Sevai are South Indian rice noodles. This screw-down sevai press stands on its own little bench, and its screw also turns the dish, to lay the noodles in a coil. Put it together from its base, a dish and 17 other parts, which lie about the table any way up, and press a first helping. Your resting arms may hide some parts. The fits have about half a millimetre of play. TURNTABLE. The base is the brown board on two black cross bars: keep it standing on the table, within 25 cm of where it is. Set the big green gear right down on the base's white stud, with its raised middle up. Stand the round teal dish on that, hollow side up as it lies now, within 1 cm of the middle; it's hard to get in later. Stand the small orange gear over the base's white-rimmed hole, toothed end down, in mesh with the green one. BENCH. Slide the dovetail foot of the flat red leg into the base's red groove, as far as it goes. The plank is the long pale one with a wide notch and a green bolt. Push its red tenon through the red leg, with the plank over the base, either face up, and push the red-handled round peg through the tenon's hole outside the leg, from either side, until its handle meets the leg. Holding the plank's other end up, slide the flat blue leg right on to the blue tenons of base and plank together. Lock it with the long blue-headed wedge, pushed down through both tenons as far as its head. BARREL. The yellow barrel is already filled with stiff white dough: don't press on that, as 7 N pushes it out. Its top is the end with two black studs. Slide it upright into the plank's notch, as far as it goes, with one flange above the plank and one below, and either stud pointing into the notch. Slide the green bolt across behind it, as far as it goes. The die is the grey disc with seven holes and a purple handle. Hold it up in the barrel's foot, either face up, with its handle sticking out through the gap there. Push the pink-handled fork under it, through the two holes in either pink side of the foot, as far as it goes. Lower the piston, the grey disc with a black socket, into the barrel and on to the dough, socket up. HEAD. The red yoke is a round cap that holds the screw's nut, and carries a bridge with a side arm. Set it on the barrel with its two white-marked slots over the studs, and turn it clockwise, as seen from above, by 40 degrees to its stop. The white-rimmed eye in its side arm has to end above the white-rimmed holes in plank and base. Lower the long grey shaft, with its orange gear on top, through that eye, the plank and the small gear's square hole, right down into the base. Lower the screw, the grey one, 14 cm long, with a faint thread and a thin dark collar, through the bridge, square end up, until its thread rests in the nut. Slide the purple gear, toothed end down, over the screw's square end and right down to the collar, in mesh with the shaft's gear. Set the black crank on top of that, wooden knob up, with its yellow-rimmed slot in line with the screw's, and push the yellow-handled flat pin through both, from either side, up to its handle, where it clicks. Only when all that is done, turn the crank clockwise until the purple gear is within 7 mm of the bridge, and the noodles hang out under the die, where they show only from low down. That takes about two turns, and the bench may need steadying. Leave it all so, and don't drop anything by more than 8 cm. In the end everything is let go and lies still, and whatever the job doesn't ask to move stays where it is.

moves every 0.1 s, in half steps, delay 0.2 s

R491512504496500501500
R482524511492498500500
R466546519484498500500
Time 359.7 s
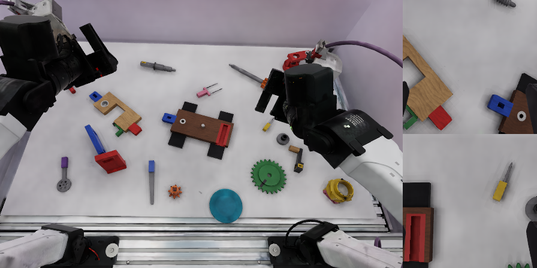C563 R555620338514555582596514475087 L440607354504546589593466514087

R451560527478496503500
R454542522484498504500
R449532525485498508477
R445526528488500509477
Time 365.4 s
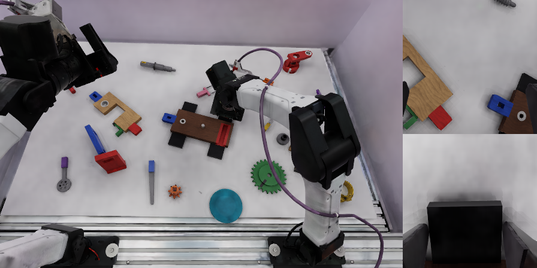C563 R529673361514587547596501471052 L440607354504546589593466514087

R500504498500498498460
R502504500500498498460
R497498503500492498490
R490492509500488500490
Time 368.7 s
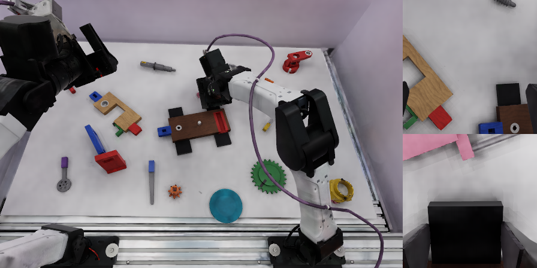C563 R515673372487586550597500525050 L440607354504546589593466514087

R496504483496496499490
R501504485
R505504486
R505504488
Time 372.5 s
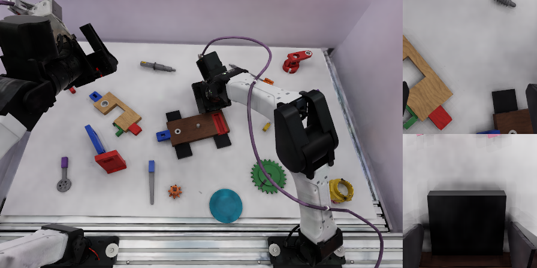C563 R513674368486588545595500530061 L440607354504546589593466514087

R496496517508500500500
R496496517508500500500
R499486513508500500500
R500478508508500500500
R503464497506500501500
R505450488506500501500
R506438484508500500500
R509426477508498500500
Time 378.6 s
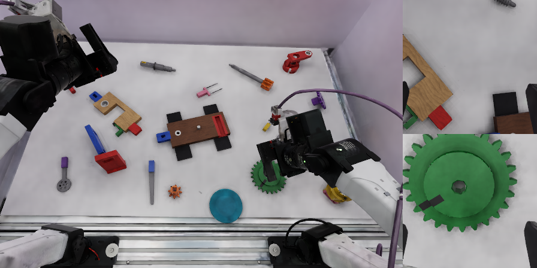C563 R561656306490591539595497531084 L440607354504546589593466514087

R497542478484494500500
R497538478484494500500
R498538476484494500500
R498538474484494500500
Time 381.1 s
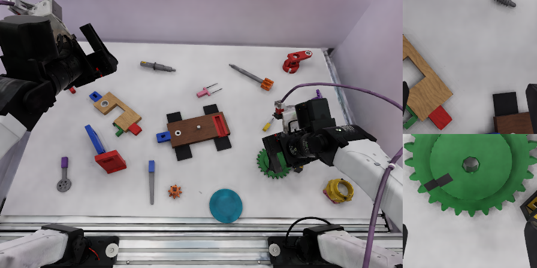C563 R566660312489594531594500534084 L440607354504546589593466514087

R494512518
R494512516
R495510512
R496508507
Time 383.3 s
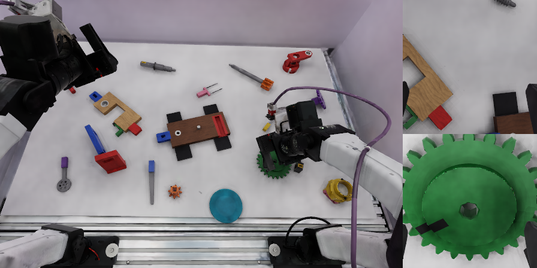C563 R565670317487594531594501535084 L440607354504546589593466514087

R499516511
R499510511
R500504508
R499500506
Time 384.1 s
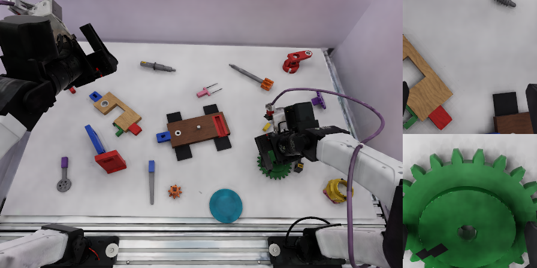C563 R565673319487594532594501535084 L440607354504546589593466514087

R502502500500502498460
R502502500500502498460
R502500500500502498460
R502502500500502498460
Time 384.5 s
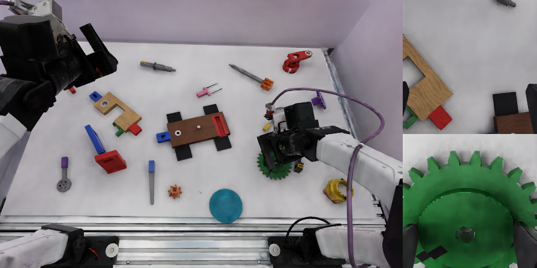C563 R565673319487594533594501535068 L440607354504546589593466514087

R502502500500502498460
R501490498
R501478498
R501460498
R501442498
R500428500
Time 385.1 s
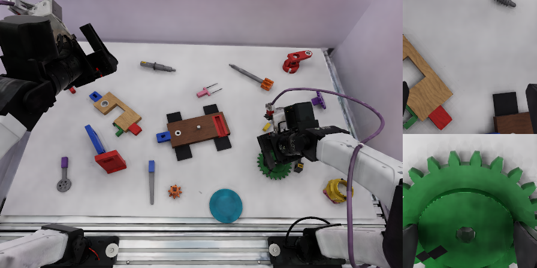C563 R565673319487594532594501535068 L440607354504546589593466514087

R500418508
R500432508506502501490
R499452504
R500468500
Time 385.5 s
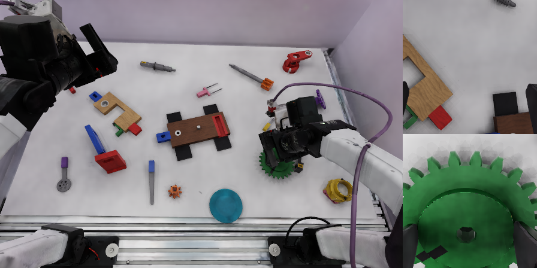C563 R565667318488594531594501535068 L440607354504546589593466514087

R500472502
R499470506506502501490
R498470509507502502490
R499472511507500502490
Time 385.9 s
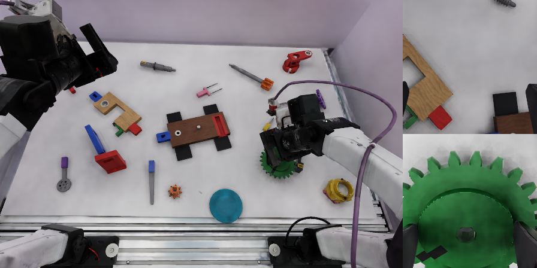C563 R565666317488595529594501535068 L440607354504546589593466514087

R499478511506500501490
R499490506
hold
R501502498
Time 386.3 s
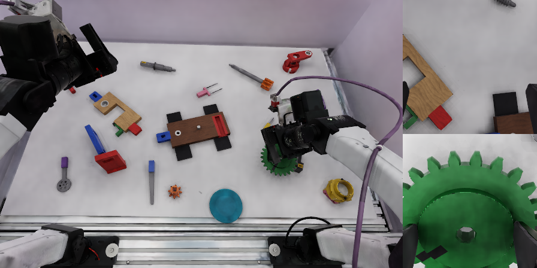C563 R565662319487594532594501534068 L440607354504546589593466514087

hold
hold
hold
hold
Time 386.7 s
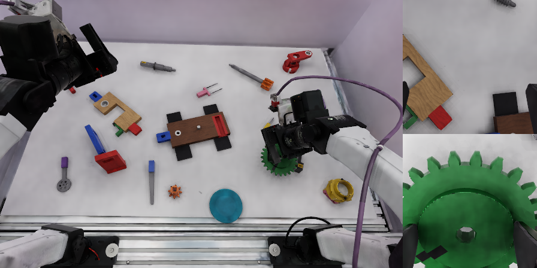C563 R565662319488594532594501534068 L440607354504546589593466514087

R483500508
R466498514502498500490
R441494527504494501490
R423494538506494501490
R429498538504496501490
R428496542507498502490
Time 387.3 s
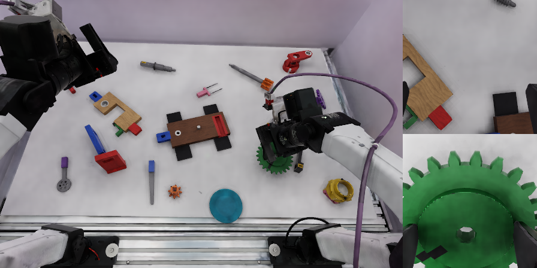C563 R560660320487594533593500537068 L440607354504546589593466514087

R427494547509498502490
R418492551511498501490
R410492553511496503490
R410494553511496503490
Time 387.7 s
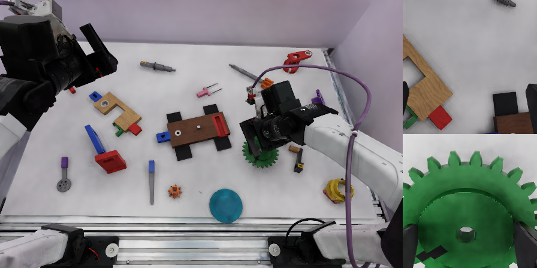C563 R549659325485593533591500541068 L440607354504546589593466514087

R412494553511498503490
R412494553511498503490
R410494551512498505490
R410494551512496505490
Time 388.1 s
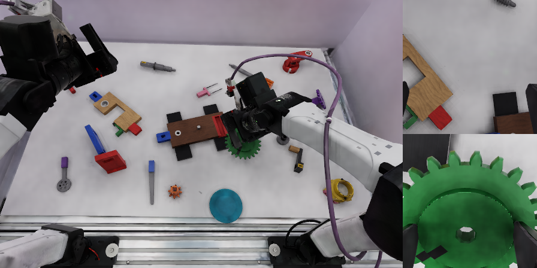C563 R535657331483592536589499545068 L440607354504546589593466514087

R410494551512496505490
R408494552512496505490
R410494551510496506490
R415498548510496506490
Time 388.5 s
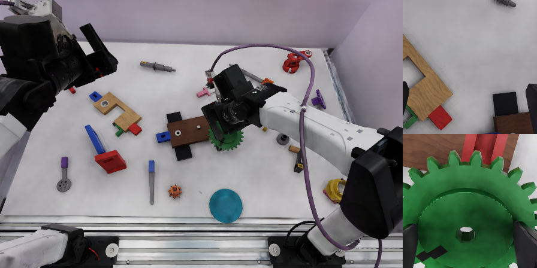C563 R521656337480590539588499548068 L440607354504546589593466514087

R424504541507496504490
R438510532507496502490
R447510526
R462510520
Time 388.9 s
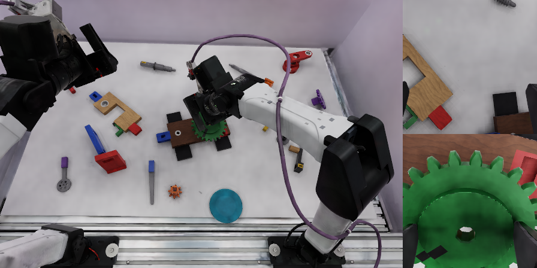C563 R509654343476588542586500551068 L440607354504546589593466514087

R475518516
R488526509
R495532505
R495536505
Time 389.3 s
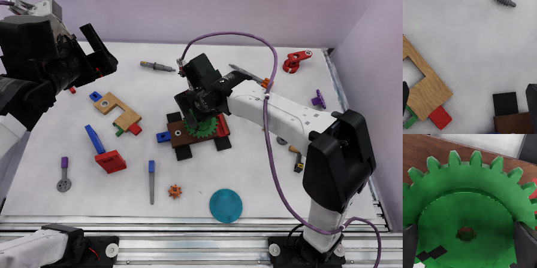C563 R503654346474587543585500552068 L440607354504546589593466514087

R493540506
R495544505
R497548503
R497544503
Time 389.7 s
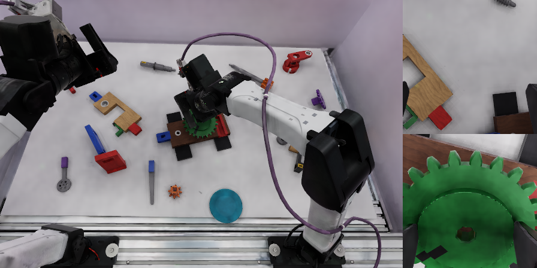C563 R503655346474587543585500552068 L440607354504546589593466514087

R497536503
R497530503
R497528503
R498528500
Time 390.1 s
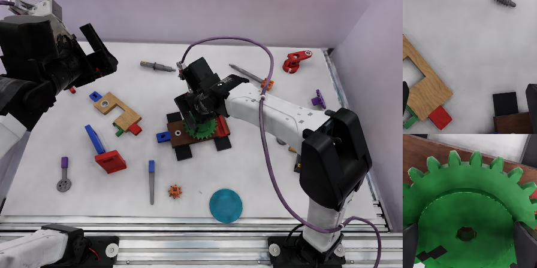C563 R503658346474587543585500552068 L440607354504546589593466514087

R498528500
R498526500
R498518500
R496506501
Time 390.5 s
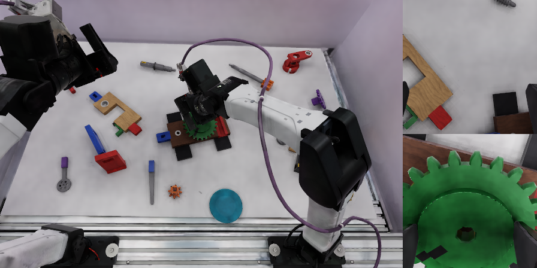C563 R503660346475587543586499552068 L440607354504546589593466514087

hold
R498494500
R500496500
R500496500
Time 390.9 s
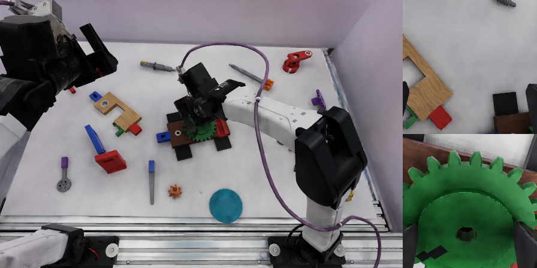C563 R503662347475587543586499552068 L440607354504546589593466514087

R502496500
R502496500
R502496500
R502496500
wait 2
R500500498500498502490
R499504494
R499504494
R497500497
R494492501
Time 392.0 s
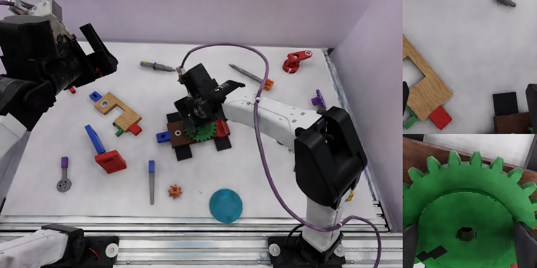C563 R503663346476587543586499552068 L440607354504546589593466514087

R493490504
R494492501
R496492499
R496494499
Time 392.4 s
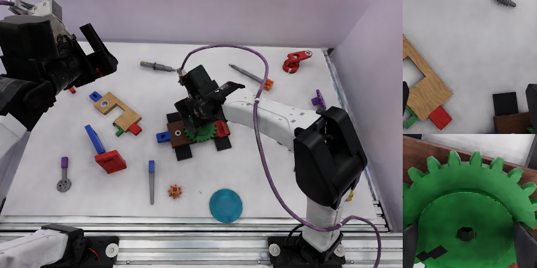C563 R503663346475587543586499552068 L440607354504546589593466514087

R498494499
R498492499
R498492499
R498492499
R498494499
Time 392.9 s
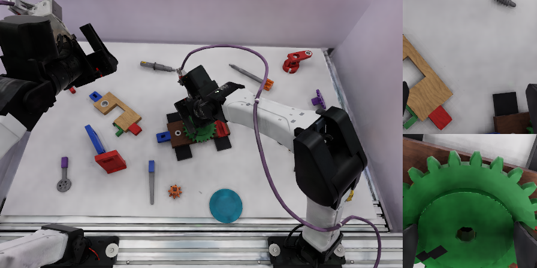C563 R503663346475587543585499552068 L440607354504546589593466514087

hold
hold
hold
hold
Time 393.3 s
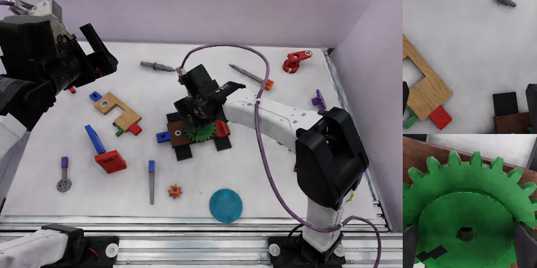C563 R502662346474586543585499552068 L440607354504546589593466514087

R500506502
R499508502
R499512502
R497516505500500502490
R499520502
R500526500498500500490
R504528499
R502522501
R503520503
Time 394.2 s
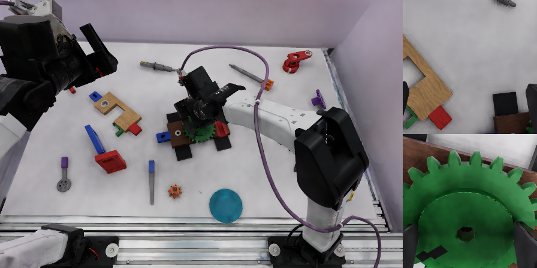C563 R502663346474586543585500552068 L440607354504546589593466514087

R503516503
R503516503
R503516503
R504516501
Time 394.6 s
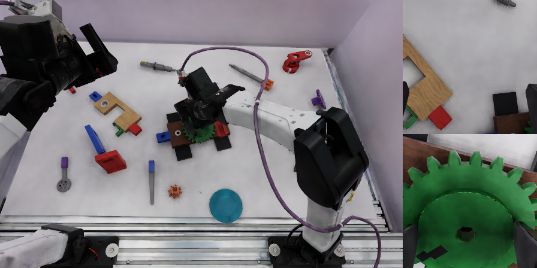C563 R502664346473586544585500552068 L440607354504546589593466514087

R504516501
R504516499
R502514500
R501512498
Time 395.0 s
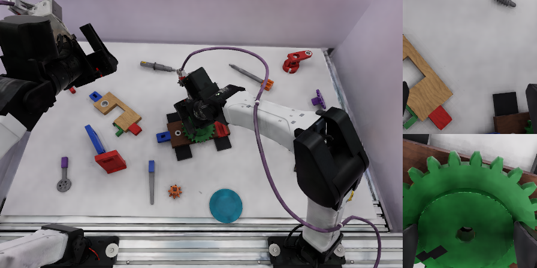C563 R502664346473586544585500552068 L440607354504546589593466514087

R501512498
R501512498
R501512498
R501512498
R501512498
R501510498
R503508497
R505498495
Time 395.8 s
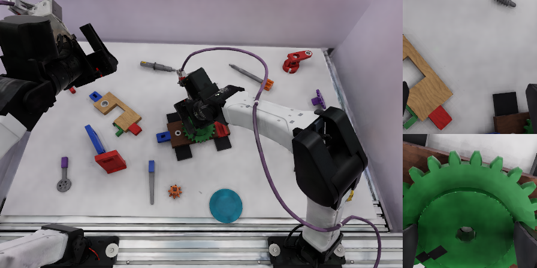C563 R502665347473586544585500552068 L440607354504546589593466514087

R504494493
R504494493
R505494495
R505494495
R505494495
R504496499502506500490
R502496501502510501490
R502496501505514503490
R500496502505518503490
R500496502505520503490
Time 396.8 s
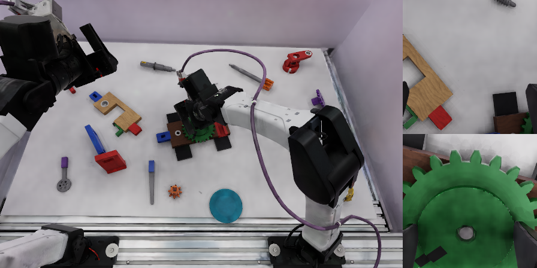C563 R502666347473586544586500552068 L440607354504546589593466514087

R499496502507520504490
R500502500507518502490
R501506498507516502490
R500506498505512503490
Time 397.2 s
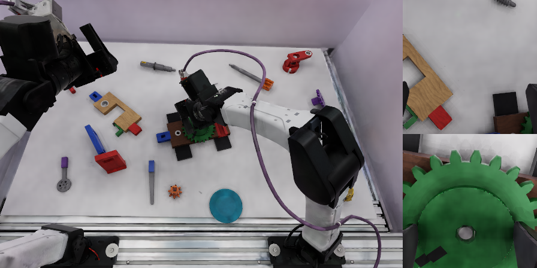C563 R502666347475585546589501547068 L440607354504546589593466514087

R500506498504508501490
R500506498502506501490
R500506498502506501490
R500506498502506501490
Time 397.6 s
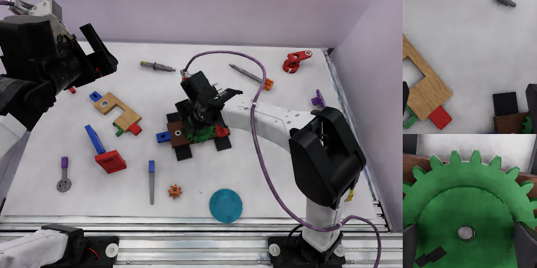C563 R502666347476585548590501544068 L440607354504546589593466514087

R500506498502506501490
R500506498502506500490
R500506498
R500506498
R500506498
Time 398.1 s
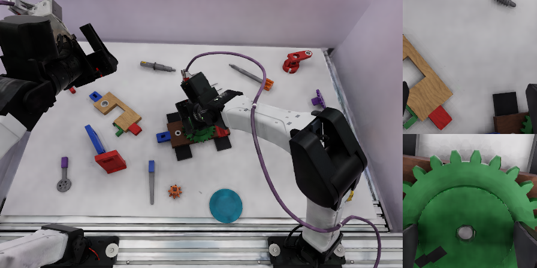C563 R502666347477584549591501542068 L440607354504546589593466514087

R500506498
R500506498
R498506499
R498502500502498501490
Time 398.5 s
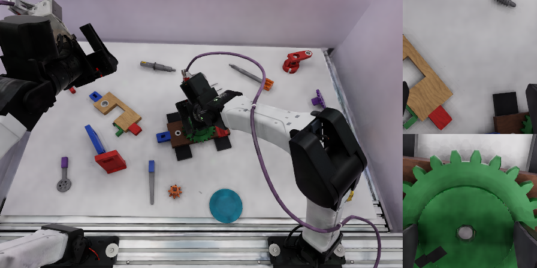C563 R502666347478584550591500541068 L440607354504546589593466514087

R499498502504500501490
hold
R499496502505500503490
R500496500
R501496498
hold
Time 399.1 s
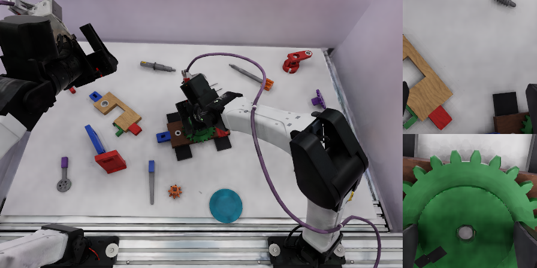C563 R502666347477583551591500541068 L440607354504546589593466514087

hold
hold
hold
hold
